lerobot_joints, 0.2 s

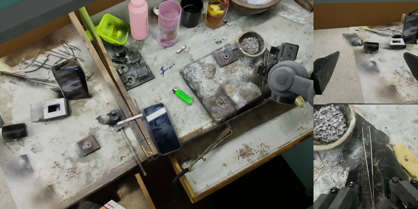R joints -123 -4 71 104 133 -8 57, 469 -558 51, 42 -39 -82, -67 -74 1, 25. L joints 96 -61 -71 -134 -41 33 23, 421 346 211, 94 -23 -27, -23 -97 2, 88. Camera 174 36 1046, 34 -19 -92, -50 -87 0
{"right_j1.pos": -123.0, "right_j2.pos": -4.4, "right_j3.pos": 70.7, "right_j4.pos": 104.5, "right_j5.pos": 132.9, "right_j6.pos": -7.8, "right_j7.pos": 56.8, "right_grip.pos": 28, "left_j1.pos": 96.4, "left_j2.pos": -61.0, "left_j3.pos": -70.9, "left_j4.pos": -133.6, "left_j5.pos": -40.7, "left_j6.pos": 32.7, "left_j7.pos": 22.7, "left_grip.pos": 100}

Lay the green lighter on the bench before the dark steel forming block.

{"right_j1.pos": -120.5, "right_j2.pos": -2.2, "right_j3.pos": 72.5, "right_j4.pos": 108.2, "right_j5.pos": 131.0, "right_j6.pos": -12.6, "right_j7.pos": 58.0, "right_grip.pos": 30, "left_j1.pos": 96.4, "left_j2.pos": -61.0, "left_j3.pos": -70.9, "left_j4.pos": -133.6, "left_j5.pos": -40.7, "left_j6.pos": 32.7, "left_j7.pos": 22.7, "left_grip.pos": 100}
